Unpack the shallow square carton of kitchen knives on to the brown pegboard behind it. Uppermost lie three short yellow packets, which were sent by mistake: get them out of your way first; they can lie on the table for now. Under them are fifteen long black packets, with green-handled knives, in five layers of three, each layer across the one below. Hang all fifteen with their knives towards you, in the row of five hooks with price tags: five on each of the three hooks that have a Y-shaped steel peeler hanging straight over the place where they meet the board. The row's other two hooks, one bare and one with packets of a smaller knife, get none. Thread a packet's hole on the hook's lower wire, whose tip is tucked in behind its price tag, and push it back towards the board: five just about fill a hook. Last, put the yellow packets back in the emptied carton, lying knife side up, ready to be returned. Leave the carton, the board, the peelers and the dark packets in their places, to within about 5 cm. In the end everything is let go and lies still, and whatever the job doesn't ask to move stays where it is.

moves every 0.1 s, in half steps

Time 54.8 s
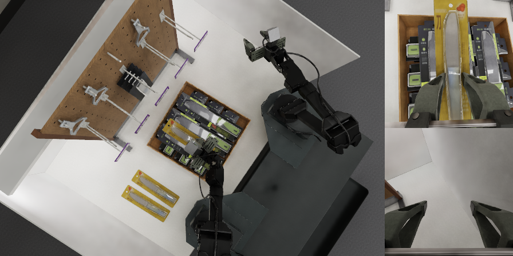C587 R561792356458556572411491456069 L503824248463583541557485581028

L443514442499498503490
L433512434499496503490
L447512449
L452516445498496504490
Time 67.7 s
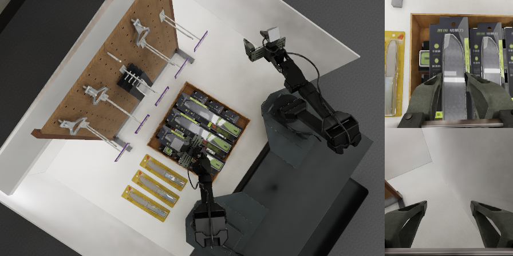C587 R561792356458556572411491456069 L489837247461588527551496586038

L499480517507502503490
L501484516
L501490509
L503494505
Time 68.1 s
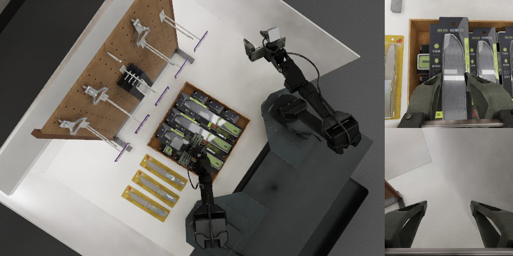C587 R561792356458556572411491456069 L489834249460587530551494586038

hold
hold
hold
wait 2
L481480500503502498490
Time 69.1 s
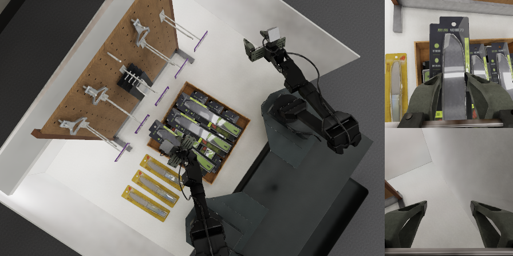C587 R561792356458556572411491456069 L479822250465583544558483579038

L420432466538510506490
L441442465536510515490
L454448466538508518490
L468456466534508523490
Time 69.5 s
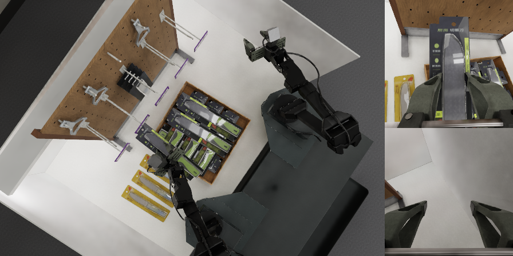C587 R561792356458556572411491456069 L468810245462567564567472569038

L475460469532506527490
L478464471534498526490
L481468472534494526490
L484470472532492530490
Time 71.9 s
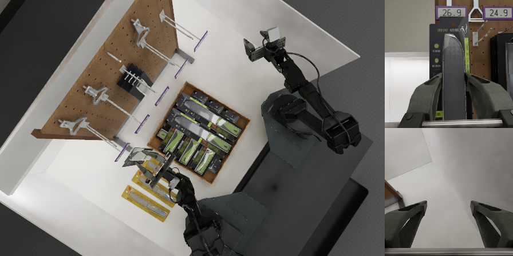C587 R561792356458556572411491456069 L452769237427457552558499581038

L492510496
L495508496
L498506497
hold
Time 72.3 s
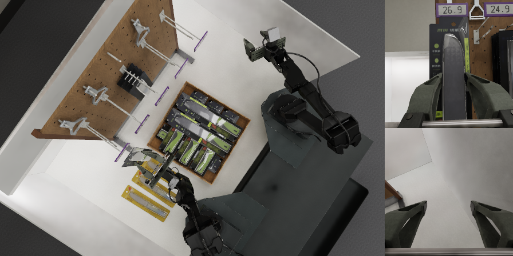C587 R561792356458556572411491456069 L451770237426457552557501582038

hold
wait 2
L492500506499502498490
L484502515499506496490
L474498522
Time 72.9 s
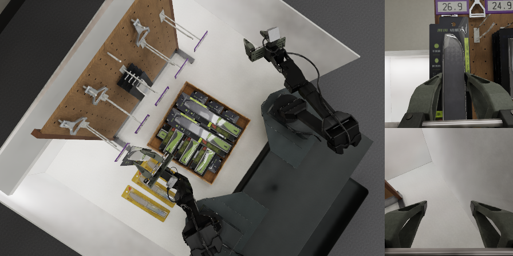C587 R561792356458556572411491456069 L449770238426458553558501581038

L471492524
L481492518
L486486512
L492480510
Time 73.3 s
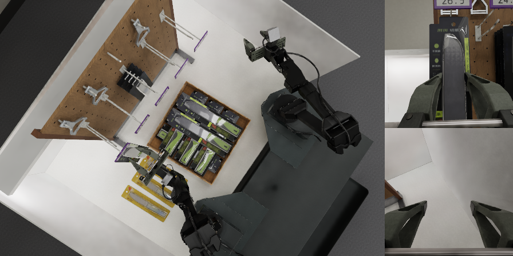C587 R561792356458556572411491456069 L446770240426460554559501581038

L493472507
L498462504
L498468504
L496474505
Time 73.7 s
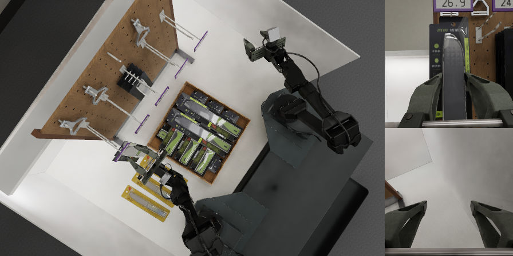C587 R561792356458556572411491456069 L445767241426460554559500581038

L494480506
L492482506
L495484503
L497486502
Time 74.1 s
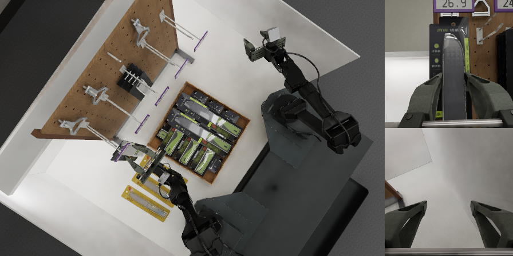C587 R561792356458556572411491456069 L444766242426460554559500581038

L499490503
L502488503
L501490502
L501490502
L501492502
L501492502
L503494501
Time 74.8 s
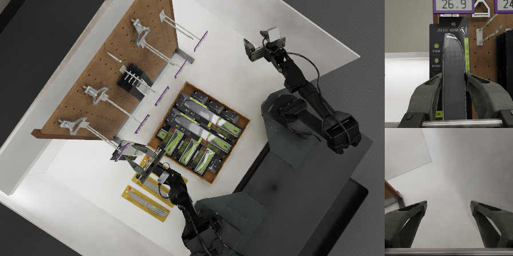C587 R561792356458556572411491456069 L443765242426459554559500581038

L502494499
hold
hold
hold
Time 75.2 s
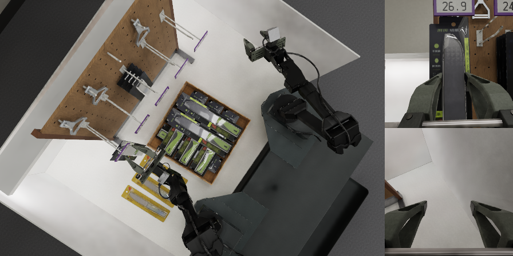C587 R561792356458556572411491456069 L443765242426459554559500581038

hold
L499500503
L498498504502498499490
L498498504
L499498506
L496502508
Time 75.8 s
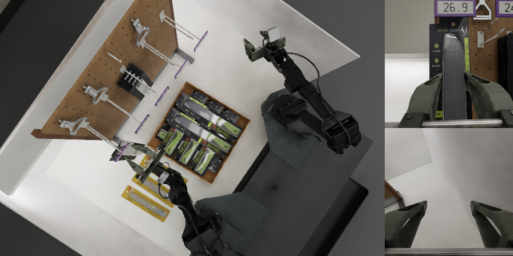C587 R561792356458556572411491456069 L443764242426458552558499581038

L494500509
L489506512
L484512513
L480516513
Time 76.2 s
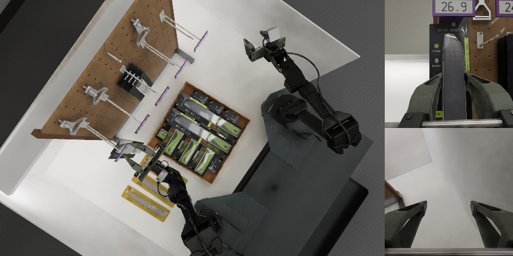C587 R561792356458556572411491456069 L442764244426457553559499581038

L476518511
L471520514
L468518517
L457516526499500503490
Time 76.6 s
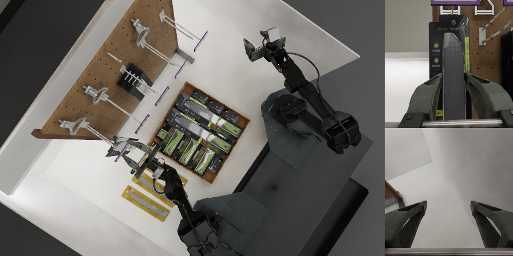C587 R561792356458556572411491456069 L438765247426458553559499581037

L447512533
L438508536502498503490
L439506538502498503490
L457504526
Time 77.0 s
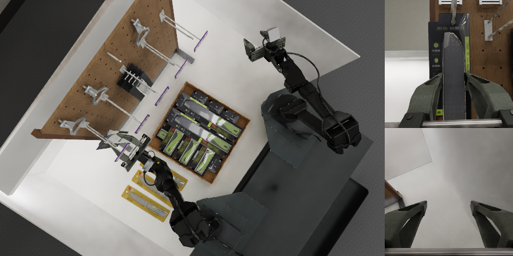C587 R561792356458556572411491456069 L429766253427455552558499581037

L461506521501500502490
L464506522501500502490
L463506520
L468506517501500502490
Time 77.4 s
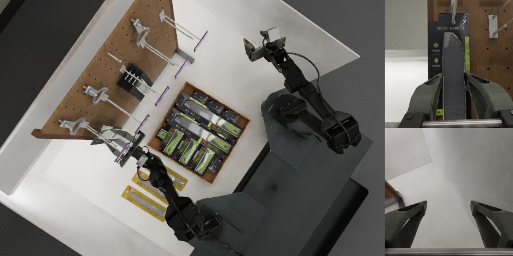C587 R561792356458556572411491456069 L423766257428454552559500581037

L473508513
L476506511
L479504509
L481506508500498500490
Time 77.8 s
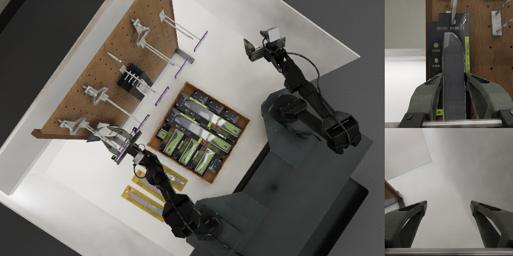C587 R561792356458556572411491456069 L420766259429453552559500581037

L481504508
L483506507
L483506504
L487504502
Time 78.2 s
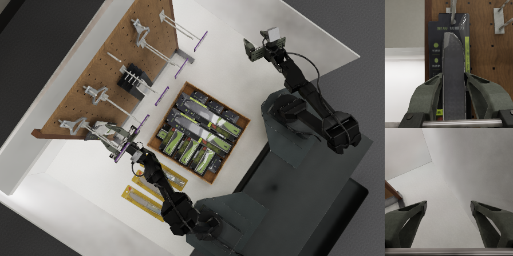C587 R561792356458556572411491456069 L419766261428453551559499581037

L490504499
L492502498
L492506498
L492504498
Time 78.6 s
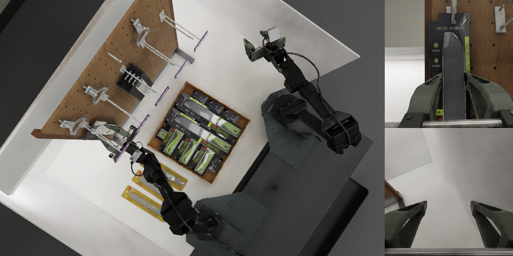C587 R561792356458556572411491456069 L418767261428453551558499581037

L493504497
hold
hold
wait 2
L500500500501500502518
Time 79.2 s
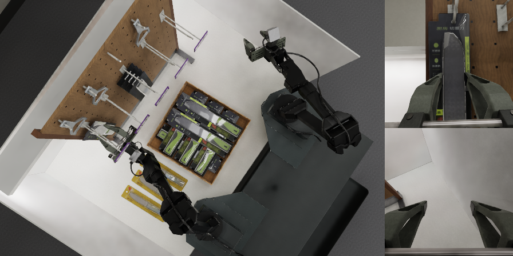C587 R561792356458556572411491456069 L417767261428453551558500581038

L500498500501500502518
L500498500501500502515
hold
hold
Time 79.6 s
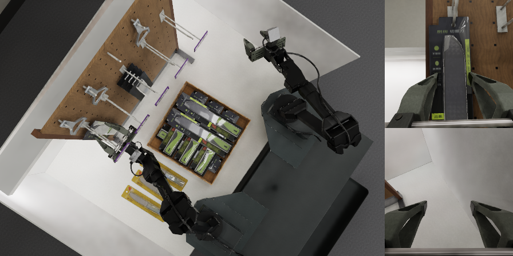C587 R561792356458556572411491456069 L417767261429452551558500581053

L503504501
hold
L518504488
L535508477
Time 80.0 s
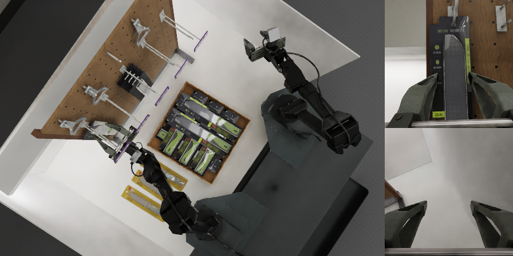C587 R561792356458556572411491456069 L418768259428452551558500582053

L554524481496500491500
L569530492495500484500
L557522503494502487500
L554530512489500483500
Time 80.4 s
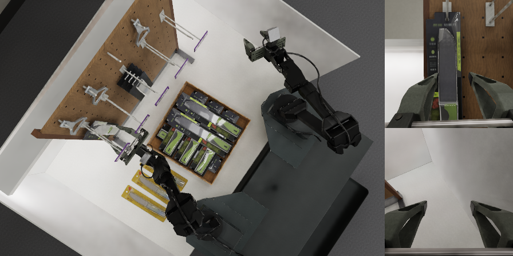C587 R561792356458556572411491456069 L427774258425460552558498582053

L549542513485496477500
L549540516485498477500
L558542522483500475500
L557546517481496472500
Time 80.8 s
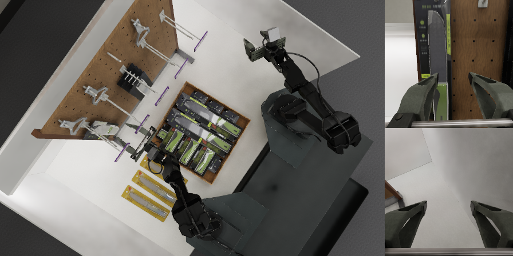C587 R561792356458556572411491456069 L434782261419477553555498583053

L549538513485498477500
L556538516485500474500
L558544512481498472500
L550534510485498477500
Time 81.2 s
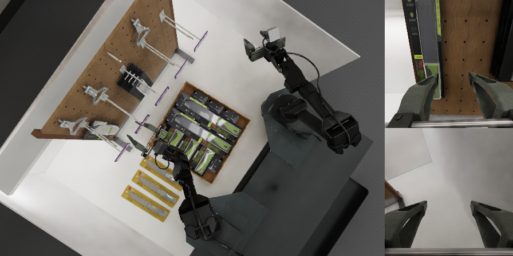C587 R561792356458556572411491456069 L443790264415496553553499585053

L557534513483500475500
L562540510480498470500
L552528509486500476500
L559528514488502474500
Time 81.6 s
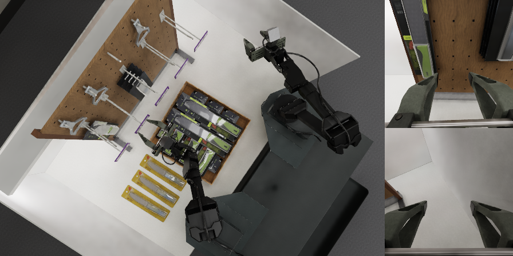C587 R561792356458556572411491456069 L452797265415515551552500585053

L561532512485498469500
L549520513490500478500
L558520515490502473500
L562530510485500469500
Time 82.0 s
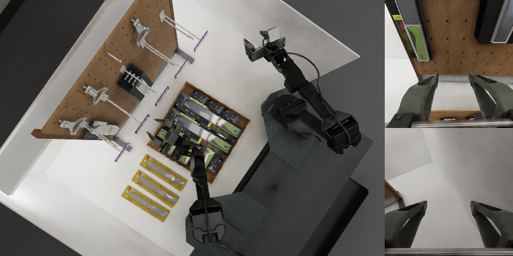C587 R561792356458556572411491456069 L460803266418533547550501587053

L550518510490502478500
L555522511491502475500
L559528509487500470500
L550518510492502477500
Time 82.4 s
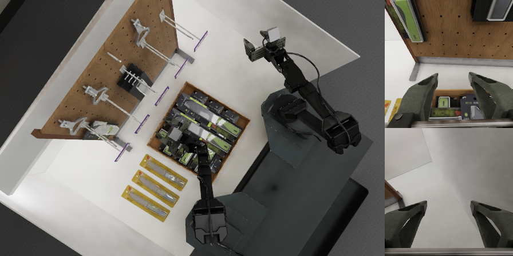C587 R561792356458556572411491456069 L469810267424550543550501587053

L557524510492504474500
L562532510489502469500
L554526510492504474500
L560530511492504474500
